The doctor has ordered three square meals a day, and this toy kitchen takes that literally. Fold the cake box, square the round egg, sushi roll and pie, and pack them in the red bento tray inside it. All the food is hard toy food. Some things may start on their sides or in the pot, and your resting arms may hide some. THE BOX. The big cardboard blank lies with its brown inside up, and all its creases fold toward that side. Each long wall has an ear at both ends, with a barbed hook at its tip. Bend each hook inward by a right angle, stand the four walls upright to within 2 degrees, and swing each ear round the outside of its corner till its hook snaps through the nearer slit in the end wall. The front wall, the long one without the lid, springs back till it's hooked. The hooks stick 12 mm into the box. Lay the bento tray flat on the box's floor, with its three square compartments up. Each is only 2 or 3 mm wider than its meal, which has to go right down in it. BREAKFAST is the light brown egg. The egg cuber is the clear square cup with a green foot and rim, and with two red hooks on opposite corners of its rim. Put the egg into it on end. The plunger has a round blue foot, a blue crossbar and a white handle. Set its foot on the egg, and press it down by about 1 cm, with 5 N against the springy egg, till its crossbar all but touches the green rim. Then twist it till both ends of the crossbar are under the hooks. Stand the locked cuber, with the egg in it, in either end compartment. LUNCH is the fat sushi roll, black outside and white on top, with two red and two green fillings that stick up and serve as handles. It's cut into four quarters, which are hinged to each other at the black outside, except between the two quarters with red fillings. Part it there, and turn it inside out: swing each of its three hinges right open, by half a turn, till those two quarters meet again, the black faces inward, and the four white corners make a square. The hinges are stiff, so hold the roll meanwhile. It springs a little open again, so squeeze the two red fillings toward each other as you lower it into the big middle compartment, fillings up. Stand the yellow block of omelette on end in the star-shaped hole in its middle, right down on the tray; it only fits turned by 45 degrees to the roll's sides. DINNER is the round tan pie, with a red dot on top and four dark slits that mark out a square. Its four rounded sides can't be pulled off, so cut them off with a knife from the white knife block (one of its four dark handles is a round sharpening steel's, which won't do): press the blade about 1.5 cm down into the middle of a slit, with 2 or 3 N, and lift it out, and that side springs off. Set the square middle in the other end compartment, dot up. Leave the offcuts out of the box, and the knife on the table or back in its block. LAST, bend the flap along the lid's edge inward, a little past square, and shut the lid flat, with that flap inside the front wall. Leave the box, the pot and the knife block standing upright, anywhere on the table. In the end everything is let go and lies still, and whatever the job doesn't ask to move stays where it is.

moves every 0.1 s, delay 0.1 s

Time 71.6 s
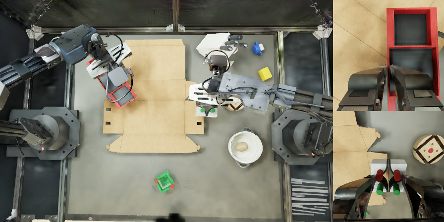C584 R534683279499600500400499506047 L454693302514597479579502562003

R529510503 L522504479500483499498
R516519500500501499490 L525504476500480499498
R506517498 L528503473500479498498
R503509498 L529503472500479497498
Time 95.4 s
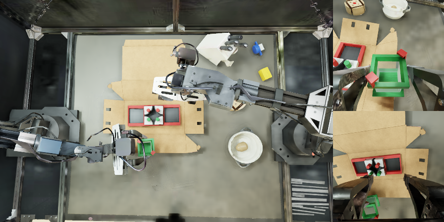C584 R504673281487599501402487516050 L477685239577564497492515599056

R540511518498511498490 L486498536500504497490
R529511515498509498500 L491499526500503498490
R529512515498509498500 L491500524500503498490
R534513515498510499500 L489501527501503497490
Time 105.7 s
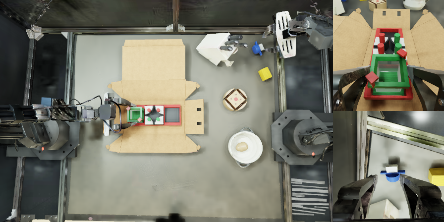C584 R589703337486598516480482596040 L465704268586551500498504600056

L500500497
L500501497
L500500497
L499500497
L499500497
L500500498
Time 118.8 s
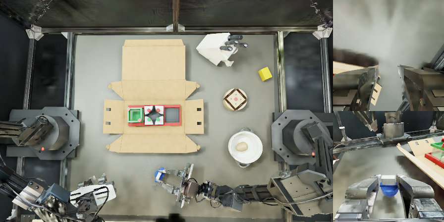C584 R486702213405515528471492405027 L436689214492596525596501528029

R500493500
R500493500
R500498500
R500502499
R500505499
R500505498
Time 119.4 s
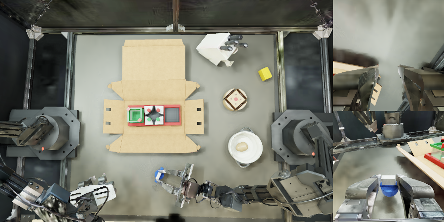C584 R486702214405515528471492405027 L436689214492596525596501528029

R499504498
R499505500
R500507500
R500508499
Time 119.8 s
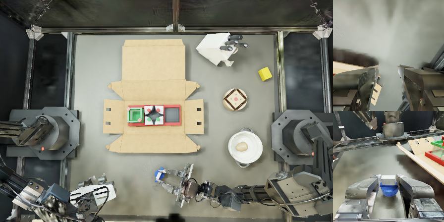C584 R486704213405515528471492405027 L436689214492596525596501528029

R500506499
R500503500
hold
hold
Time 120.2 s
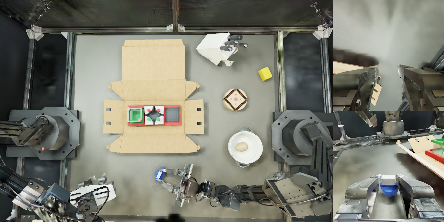C584 R486705213405515528471492405027 L436689214492596525596501528029

hold
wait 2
R500503500
R500504500
R499502500500500500514
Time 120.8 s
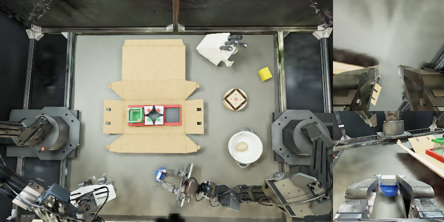C584 R486706213405515528471491405027 L436689214492596525596501528029

R500501500500500500511
R499500501500500500508
hold
hold
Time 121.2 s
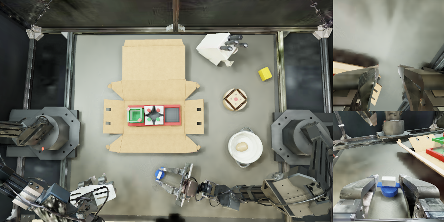C584 R486706213405514527471491405037 L436689214492596525596501528029

hold
hold
hold
hold
R500501502
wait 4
R507485499
R514470498500500501500
R519459499496497499500
R522457498493493496500
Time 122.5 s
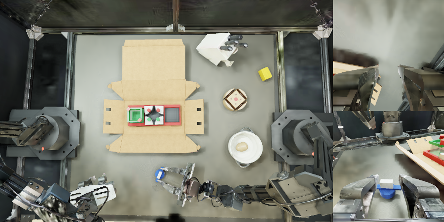C584 R489700214405515527471490405037 L436689214492596525596501528029

R523470501491489491500
R524482504491487487500
R524491508491487484500
R525494509491487483500
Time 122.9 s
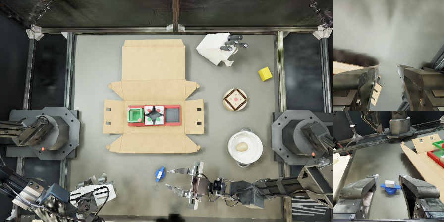C584 R496692214405531510484482403037 L436689214492596525596501528029

R528497506492487482500
R529499506492488482500
R530501505493488481500
R531503507495488480500
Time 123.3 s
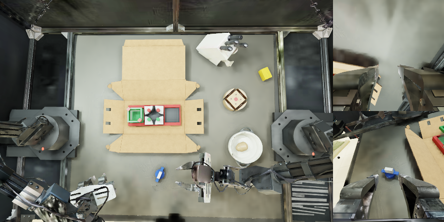C584 R505691216414551492493474404037 L436689214492596525596501528029

R530501507497488480500
R529500507498488480500
R529500507499489480500
R528499507501489480500
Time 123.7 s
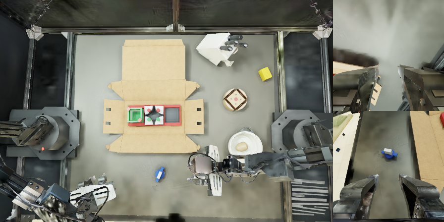C584 R515692218432570479500471404037 L436689214492596525596501528029

R526499507504489480500
R525499507505490480500
R524501507506491480500
R523504507507491480500
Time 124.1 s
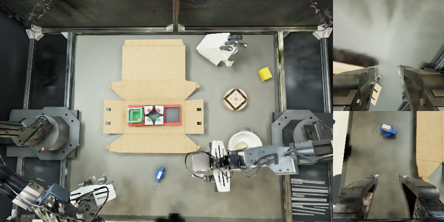C584 R525693221455586476505475403037 L436689214492596525596501528029

R522503506508491480500
R521502506509491479500
R521502506510491479500
R520501506511492480500
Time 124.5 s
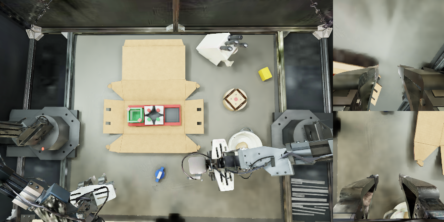C584 R532693224479596483510484402037 L436689214492596525596501528029

R520502504512492480500
R520501502512491480500
R518501502512491481500
R516500502511493483500
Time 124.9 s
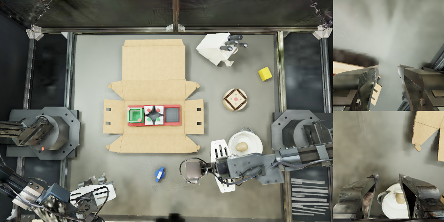C584 R539693226504600496517496401037 L436689214492596525596501528029

R512500501509495487500
R508503499505496493500
R504506498502498497500
R502507498
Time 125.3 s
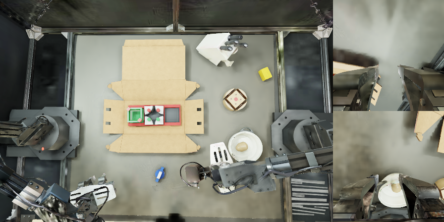C584 R542694227514599504520502402037 L436689214492596525596501528029

R502508497
R505510497
R505510497
R505507497500499498505
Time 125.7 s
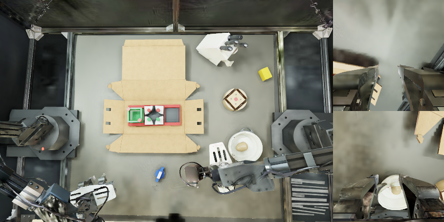C584 R541696227513599504520502402037 L436689214492596525596501528029

R504505498
R504504498
R504504497
R505504497
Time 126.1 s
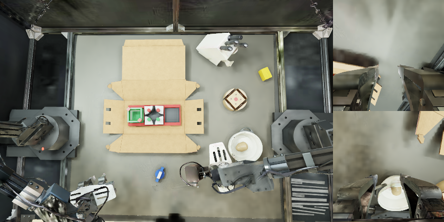C584 R541696227513599504520502402041 L436689214492596525596501528029

R505504498
R504503498
R502501498
hold
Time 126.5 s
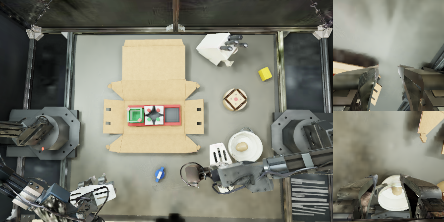C584 R542697226514599505521502402041 L436689214492596525596501528029

hold
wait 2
R513498508
R526496515499500501500
R521494514499500503500
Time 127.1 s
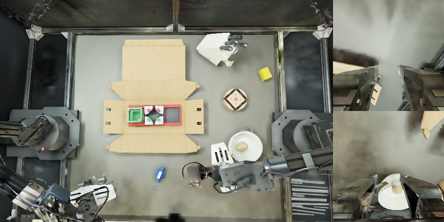C584 R547697228516599505522501403041 L436689214492596525596501528029

R520495515499501503500
R523497516
R524498518
R523498517
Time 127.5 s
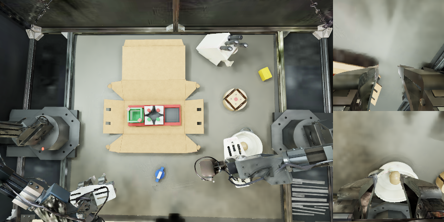C584 R556697232515599504522501402041 L436689214492596525596501528029

R518498514
R513499511
R510499510
R510499510
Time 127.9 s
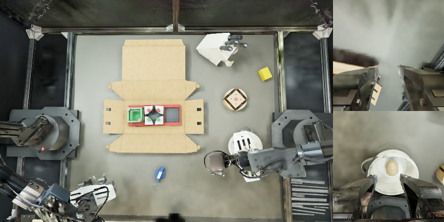C584 R562697236514599504522501402041 L436689214492596525596501528029

R510499509
R510499509
R505510507
R501520505500501499500
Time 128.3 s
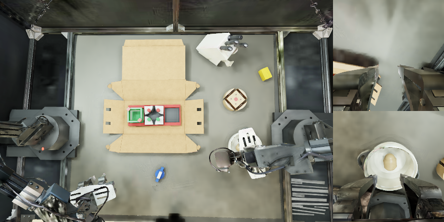C584 R565697238514599504522501402041 L436689214492596525596501528029

R499517503
R499517503
R499518502
R499514503
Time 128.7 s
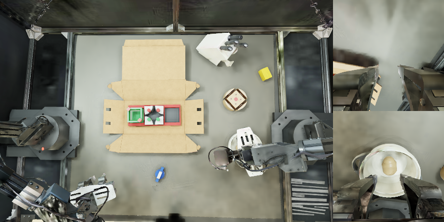C584 R565703238515599504522500402041 L436689214492596525596501528029

R499512503
R499512503
R500512502
R499509502
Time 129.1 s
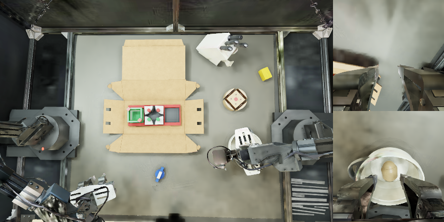C584 R565707238515599504521500402041 L436689214492596525596501528029

R499507503
R499507503
R499508503
R500508503
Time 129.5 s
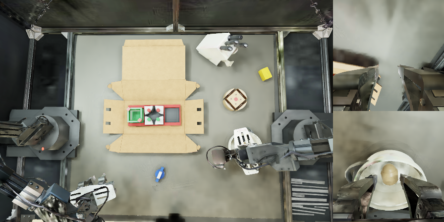C584 R565710238515599503521500402041 L436689214492596525596501528029

R500507503
R500505503
R500503503
R500502503
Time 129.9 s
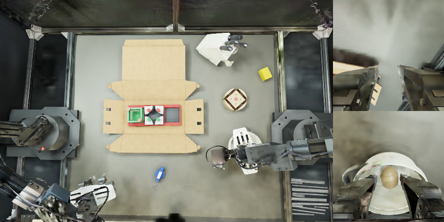C584 R565711238515599503521500402041 L436689214492596525596501528029

R500502503
R500501503
R500501503
R499501502
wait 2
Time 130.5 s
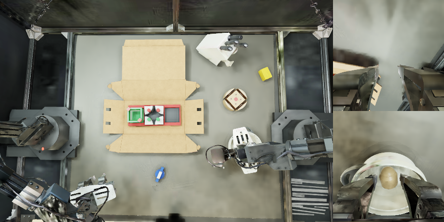C584 R565711238515599504521500402041 L436689214492596525596501528029

R500500501501500500478
R500499500501500500478
R500500500500500500486
R500500499500500500486
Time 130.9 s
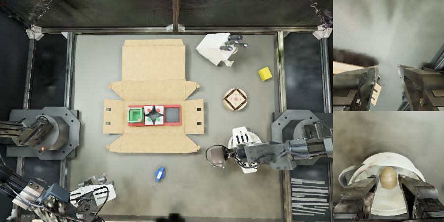C584 R565711239515599504522501402035 L436689214492596525596501528029

R500500499500500500486
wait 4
R498486499500500502490
R496473499499500503490
R495465499499500503490
R496464498499500503490
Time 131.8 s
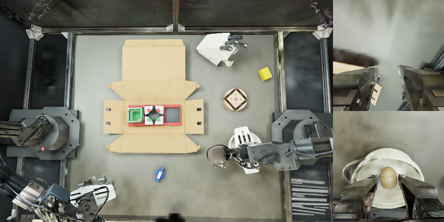C584 R565705239514599504520501402035 L436689214492596525596501528029

R495462500499500505490
R492460500498501508490
R486468502495504513490
R483478505492508516490
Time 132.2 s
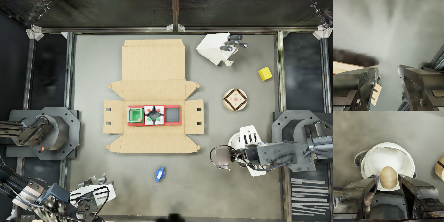C584 R564694239508600502519500402035 L436689214492596525596501528029

R474486508490511518490
R471491508490512518490
R468494509490512519490
R465494509490512520490
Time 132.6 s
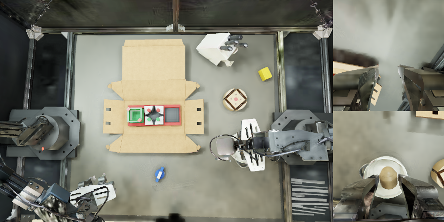C584 R555690242486599490506491401035 L436689214492596525596501528029

R461498510491511519490
R459502511492512518490
R457502512494512518490
R457501513496511518490
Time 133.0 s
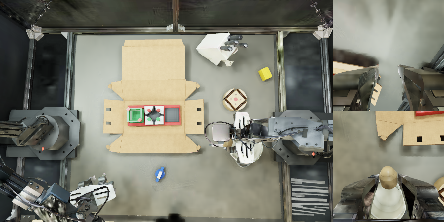C584 R541690245463591484495481402035 L436689214492596525596501528029

R466499510498508514490
R466497511499508513490
R463496512500508513490
R461494512501508514490
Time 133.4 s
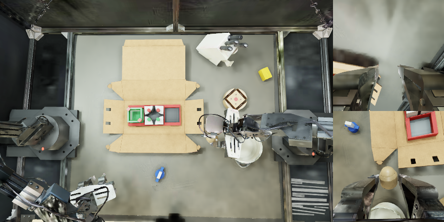C584 R530691248448584486489478403035 L436689214492596525596501528029

R457491514502508515490
R455491515503509516490
R455491514504509516490
R455491513506509515490
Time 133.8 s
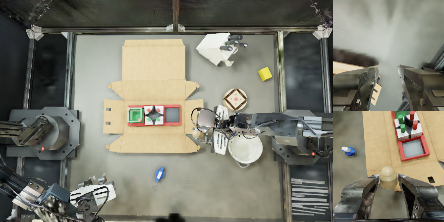C584 R517690253434575495483478404035 L436689214492596525596501528029

R455491512506509514490
R455490511507509514490
R455490512508510513490
R454489512509510513490
